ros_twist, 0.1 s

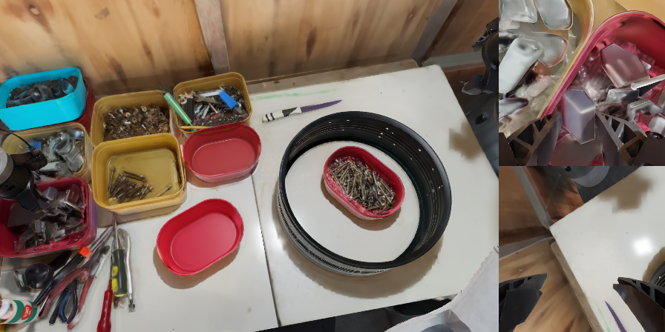R 494 -579 249, 40 -14 -91, -78 47 -42, 79. L 430 382 60, 0 -1 -100, -83 -56 0, 34. Camera 105 -49 775, 41 -7 -91, -17 -99 0

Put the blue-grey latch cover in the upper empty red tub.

right_twist: {linear: {x: 0.000, y: 0.000, z: 0.000}, angular: {x: 0.00, y: 0.00, z: 0.00}}
right_gripper: {position: 0.078}
left_twist: {linear: {x: 0.000, y: 0.000, z: 0.000}, angular: {x: 0.00, y: 0.00, z: 0.00}}
left_gripper: {position: 0.000}
